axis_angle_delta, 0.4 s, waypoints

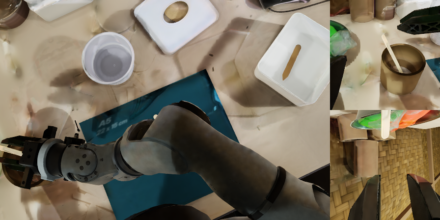R 276 226 145, 49 79 -36, -82 56 13, 21. L 156 292 183, 92 -31 -25, -31 -95 4, 82. Camera 139 -50 856, 13 2 -99, -41 -91 -7

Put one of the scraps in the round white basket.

right position: 1.4 -7.8 -6.0; rotation: -0.80 0.49 -0.34 23.4; gripper: 2.2
left position: 0.0 0.0 0.0
